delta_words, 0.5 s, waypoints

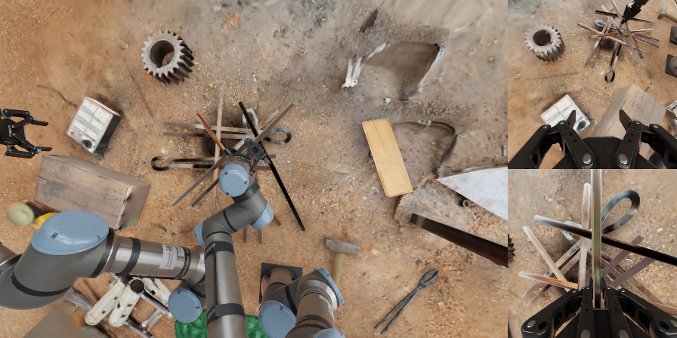R -193 867 46, -15 96 25, 68 28 -68, 18. L -789 646 106, 35 94 -1, 30 -12 -95, 87. Camera 956, -16 99 0, 99 16 0

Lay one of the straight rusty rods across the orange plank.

R left 1 up 92 away 2 tipnear 12 tipright 7 close 18 L right 0 tipaway 0
